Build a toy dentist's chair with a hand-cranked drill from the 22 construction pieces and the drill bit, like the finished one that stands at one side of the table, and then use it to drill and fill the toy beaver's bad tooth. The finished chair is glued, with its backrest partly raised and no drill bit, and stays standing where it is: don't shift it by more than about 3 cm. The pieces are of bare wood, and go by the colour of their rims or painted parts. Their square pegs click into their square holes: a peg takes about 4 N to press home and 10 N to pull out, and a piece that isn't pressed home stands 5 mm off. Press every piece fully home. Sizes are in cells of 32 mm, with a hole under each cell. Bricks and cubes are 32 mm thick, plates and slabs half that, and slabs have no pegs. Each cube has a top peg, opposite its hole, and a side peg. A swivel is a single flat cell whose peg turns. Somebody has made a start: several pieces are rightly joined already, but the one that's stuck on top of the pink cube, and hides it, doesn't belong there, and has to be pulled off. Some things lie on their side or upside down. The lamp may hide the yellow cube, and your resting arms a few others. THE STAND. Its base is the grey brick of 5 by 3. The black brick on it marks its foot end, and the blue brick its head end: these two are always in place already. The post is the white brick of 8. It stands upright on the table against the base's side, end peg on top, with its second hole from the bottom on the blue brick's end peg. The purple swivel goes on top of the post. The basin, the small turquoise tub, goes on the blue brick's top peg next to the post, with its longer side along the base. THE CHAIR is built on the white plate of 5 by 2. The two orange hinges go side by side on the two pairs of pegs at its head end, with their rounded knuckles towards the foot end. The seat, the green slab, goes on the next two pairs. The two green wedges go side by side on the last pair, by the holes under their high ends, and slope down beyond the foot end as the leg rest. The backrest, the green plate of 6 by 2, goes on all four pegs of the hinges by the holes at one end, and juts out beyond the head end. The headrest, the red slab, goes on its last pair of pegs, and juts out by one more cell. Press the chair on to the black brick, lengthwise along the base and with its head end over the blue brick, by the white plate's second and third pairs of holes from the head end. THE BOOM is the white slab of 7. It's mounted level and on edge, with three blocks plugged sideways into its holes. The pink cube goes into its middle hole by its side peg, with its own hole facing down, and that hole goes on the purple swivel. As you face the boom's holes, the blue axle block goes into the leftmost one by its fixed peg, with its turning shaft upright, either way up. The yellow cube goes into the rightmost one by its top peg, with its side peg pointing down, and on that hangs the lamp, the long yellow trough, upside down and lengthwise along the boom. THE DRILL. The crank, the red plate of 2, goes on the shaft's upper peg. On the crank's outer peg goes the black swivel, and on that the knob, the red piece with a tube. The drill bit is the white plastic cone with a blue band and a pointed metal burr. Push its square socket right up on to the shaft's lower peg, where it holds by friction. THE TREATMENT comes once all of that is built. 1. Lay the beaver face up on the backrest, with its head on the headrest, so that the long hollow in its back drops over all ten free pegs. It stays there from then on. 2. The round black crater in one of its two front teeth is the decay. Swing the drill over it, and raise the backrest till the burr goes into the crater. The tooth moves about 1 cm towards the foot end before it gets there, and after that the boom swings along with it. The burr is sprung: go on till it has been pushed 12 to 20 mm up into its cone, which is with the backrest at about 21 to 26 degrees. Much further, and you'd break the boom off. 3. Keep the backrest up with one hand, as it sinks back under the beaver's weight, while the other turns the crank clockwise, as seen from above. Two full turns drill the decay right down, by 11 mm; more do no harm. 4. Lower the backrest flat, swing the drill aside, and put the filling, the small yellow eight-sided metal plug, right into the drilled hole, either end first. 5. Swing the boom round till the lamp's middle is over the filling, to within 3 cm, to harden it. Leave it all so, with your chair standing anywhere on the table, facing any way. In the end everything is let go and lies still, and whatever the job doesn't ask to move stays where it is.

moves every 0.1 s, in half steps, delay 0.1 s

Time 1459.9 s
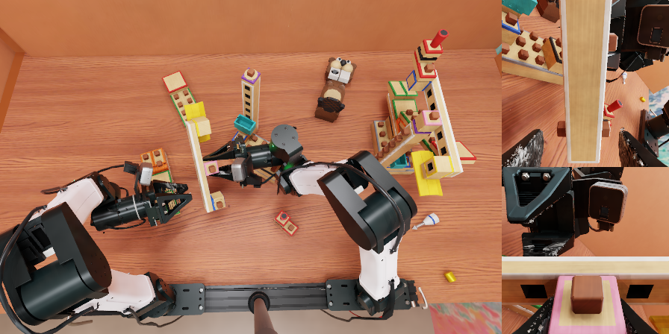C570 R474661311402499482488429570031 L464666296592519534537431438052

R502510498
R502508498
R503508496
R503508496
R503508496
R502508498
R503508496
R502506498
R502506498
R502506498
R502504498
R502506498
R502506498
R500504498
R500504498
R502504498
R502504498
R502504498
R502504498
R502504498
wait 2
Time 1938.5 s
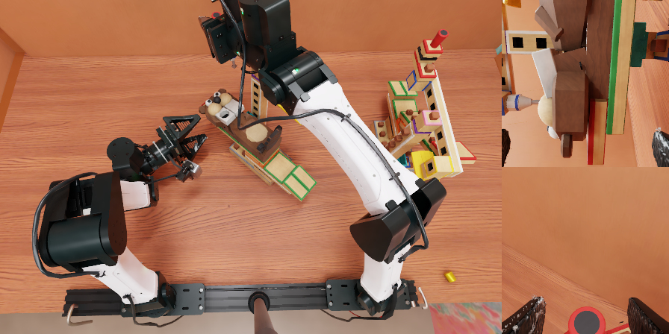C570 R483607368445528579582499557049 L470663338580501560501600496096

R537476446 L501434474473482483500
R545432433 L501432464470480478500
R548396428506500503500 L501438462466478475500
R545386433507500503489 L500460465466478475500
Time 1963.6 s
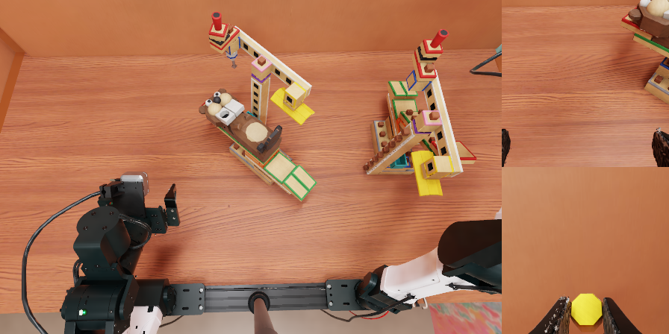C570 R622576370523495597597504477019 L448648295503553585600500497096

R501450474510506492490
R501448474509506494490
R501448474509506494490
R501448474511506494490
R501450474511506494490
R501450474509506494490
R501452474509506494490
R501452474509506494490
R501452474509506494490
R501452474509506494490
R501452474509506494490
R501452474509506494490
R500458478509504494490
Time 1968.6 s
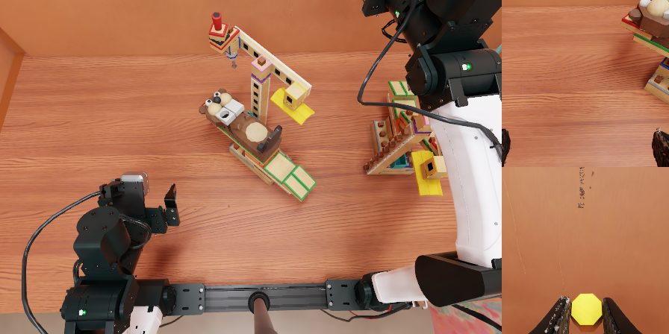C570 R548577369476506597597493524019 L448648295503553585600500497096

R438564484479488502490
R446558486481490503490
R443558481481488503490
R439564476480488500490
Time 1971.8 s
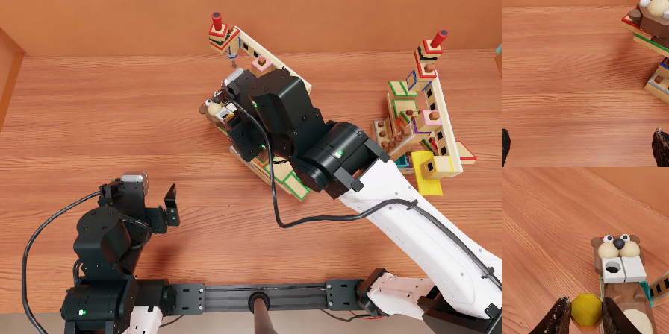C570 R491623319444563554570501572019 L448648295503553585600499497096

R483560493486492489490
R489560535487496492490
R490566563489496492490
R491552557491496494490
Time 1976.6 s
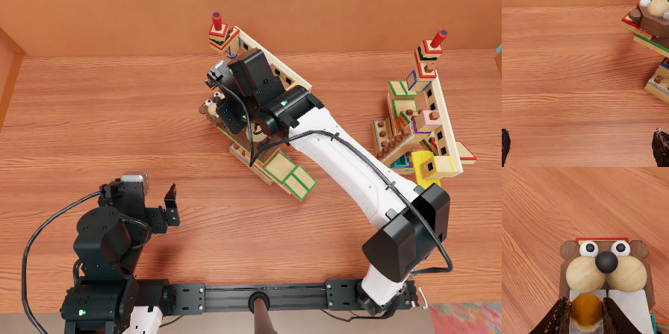C570 R484647342447572545566503575019 L448648295503553585600499497096

R496510501
R498510500
R498506500
R498506500
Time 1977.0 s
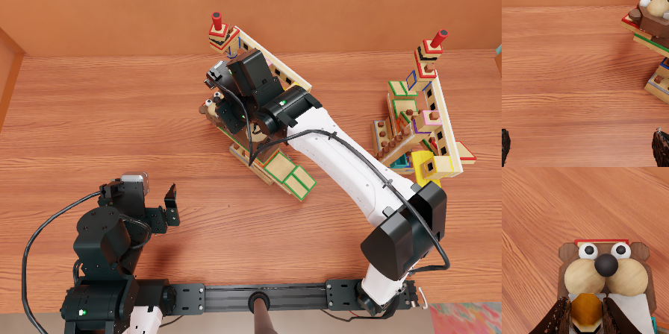C570 R484648343447572545566503575019 L448648295503553585600499497096

R498506498
R500506498
R500506498
R500506498
R500506498
R500506498
R500506498
R500506498
R500506498
R500506498
R500506498
R500506498
R500506498
R500506498
R500506498
R500506498
R500506498
R500504498
R500504498
R500504498
R500504498
R500506498
R501510496
R501512496
R503514494
R503512494
R503512494
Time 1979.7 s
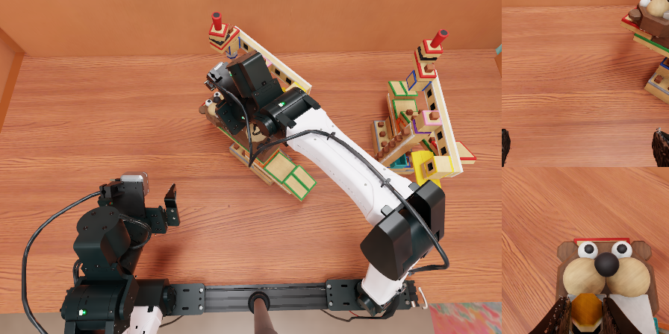C570 R484649343446572545566503575019 L448648295503553585600499497096

R505512493
R506516491
R508518489
R511520486
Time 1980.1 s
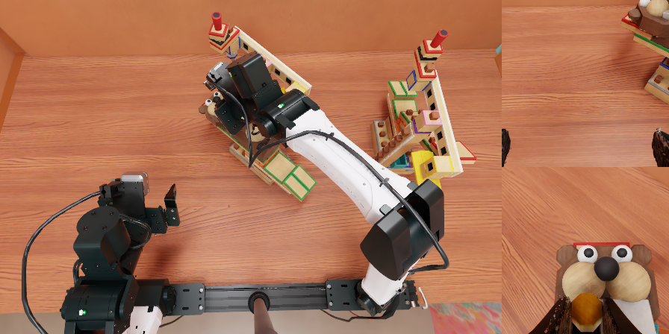C570 R483649344445570546566502575019 L448648295503553585600499497096

R511522486495500495490
R513524484495500495490
R513524484495500495490
R513524484493500493490
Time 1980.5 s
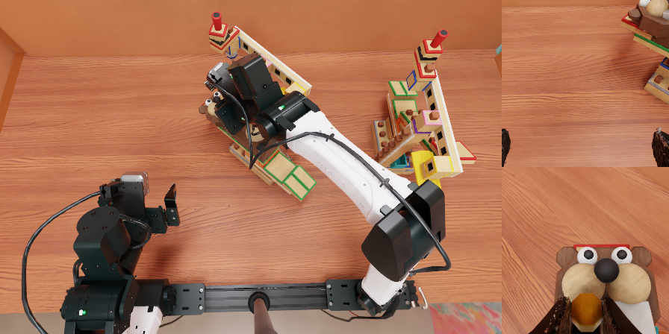C570 R483649344445569547566502575019 L448648295503553585600499497096

R513524484493500493490
R513524484493502493490
R513524484493502493490
R513524486493502493490
R515524486493502493490
R515524486493502493490
R515522485493502493490
R515522483493502493490
R515520483491502492490
R518520481491502492490
R518518481491502492490
R518516481493502493490
R516514481493502493490
R518514479493502493490
R518514481493502493490
R518514481493502493490
R517516483493502493490
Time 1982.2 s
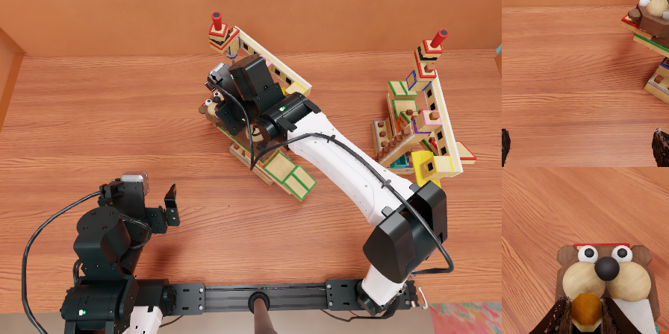C570 R483649343444569547566502575019 L448648295503553585600499497096

R517516483493502493490
R515516483493502493490
R515516483493502493490
R517516483493502493490
R517516483493502493490
R515516483493502493490
R515516483493502493490
R518512481493502493490
R518512481493502493490
R518508481493502493490
R518508481493502495490
R518506481495502495490
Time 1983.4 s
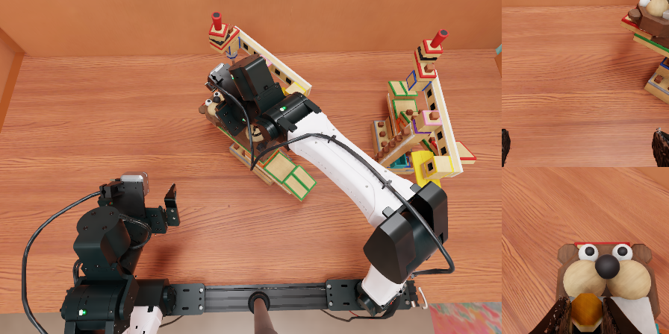C570 R483649343445569546566502575019 L448648295503553585600499497096

R515506483495502495490
R510488490
R510484490
R510484490
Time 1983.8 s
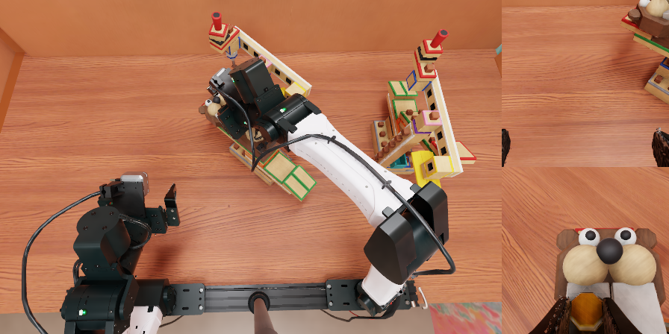C570 R485652341447572544566503575019 L448648295503553585600499497096

R508484489
R508484489
R508484489
R510484490
R510484490
R510484492
R508484491
R508484491
R508484491
R508484491
R508484491
R505490495
R502496500
R499502504
R497504506
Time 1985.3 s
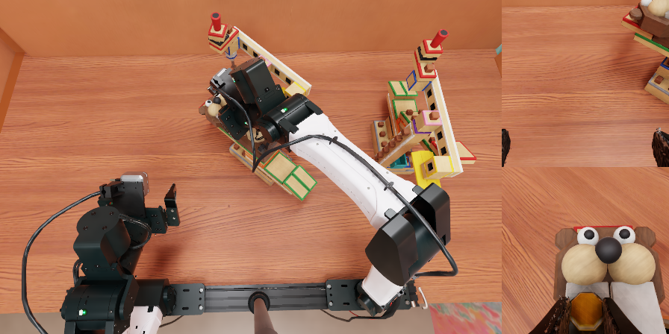C570 R485651341447572544566503575019 L448648295503553585600499497096

R497504506
R499504506
R499504506500500500514
R499504506500500500509
R497504506500500500507
R495502505
R495502505
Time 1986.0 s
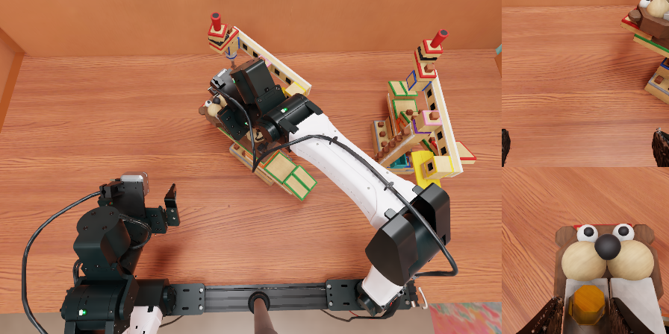C570 R485652341447573544566503575028 L448648295503553585600499497096

R495502505
R495502507
R495502507
R497502507
R495502507
R495502505
R495502505
R495502507
R497502507
R497502507
R495502505
R495502505
R495502505
R495502507
R495502505
R495502505
R497502506
R497502507
R497502507
R495502505
R495502505
R495502505
R495502505
R495502505
R497502506
R497502507
R497502506
R499500504
R500496502
R509484494
R519470485
R526440479502500500527
R529416477504498503527
R519384497511502508513
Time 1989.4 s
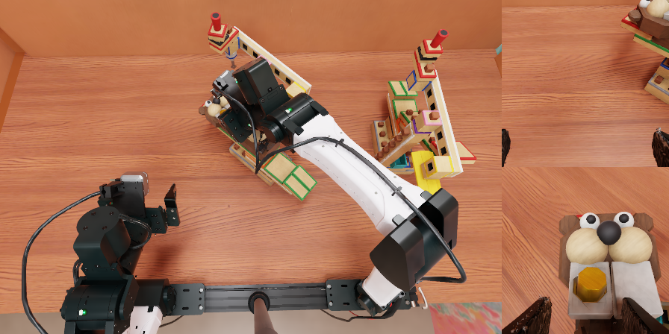C570 R488650337449575542566504575048 L448648295503553585600499497096

R509356518518504514500
R501346537529508520500
R501350551534514523500
R507366558536520525500
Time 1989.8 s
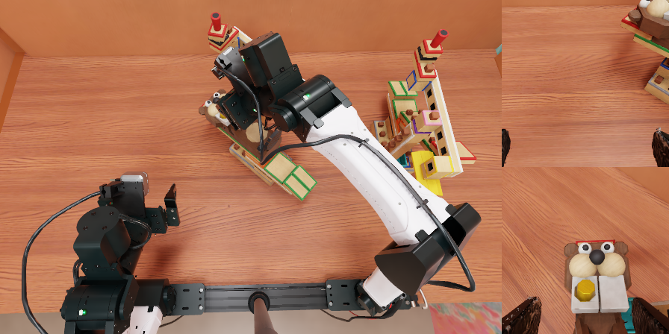C570 R489631339446569548568502574055 L448648295503553585600499497096

R510370565536524525500
R517388560534524527500
R519400561534526527500
R525428550530524526500
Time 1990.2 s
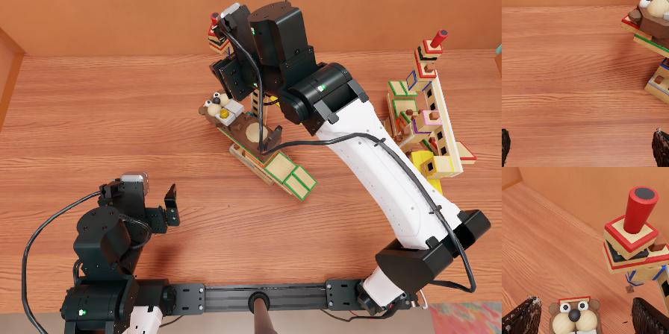C570 R488612349442548566574498567055 L448648295503553585600499497096

R529446542526524525500
R530472526515518517500
R528486515508514510500
R521490508505510505500
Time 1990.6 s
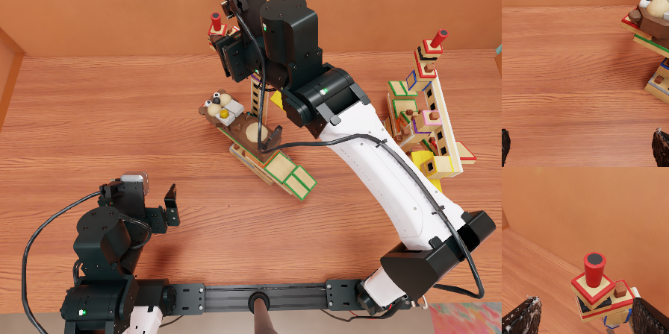C570 R490604355444531577580498560055 L448648295503553585600499497096

R516488503503508505500
R514486501501506504500
R514486501
R512486500
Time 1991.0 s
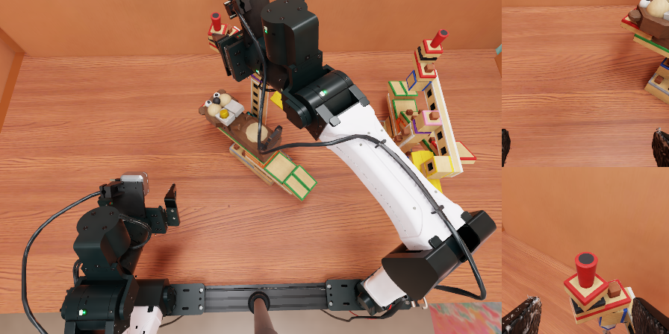C570 R491604356445530578582499558055 L448648295503553585600499497096

R513486498
R513486498
R512486500
R512488500
R512488500
R512488500
R512488500
R512488500
R510488500
R508492500
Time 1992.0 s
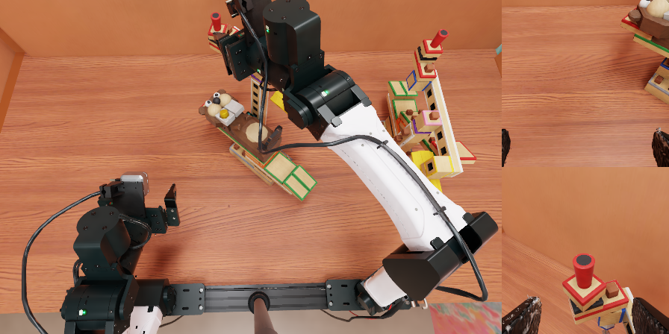C570 R491603356446529579582499557055 L448648295503553585600499497096

R504498501
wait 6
R487506516
R474510530
R464514542
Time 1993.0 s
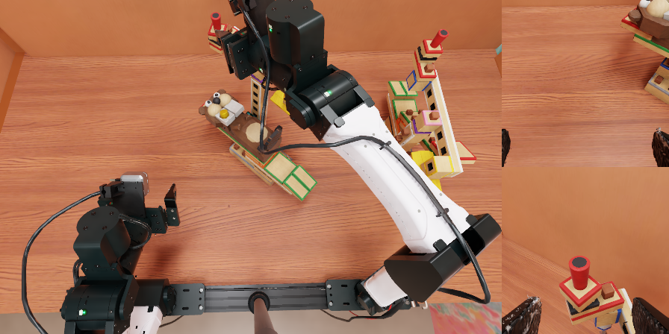C570 R492602357446528579583500556055 L448648295503553585600499497096

R459520547500498498500
R462524540
R465518532500498498490
R468510529500498498490
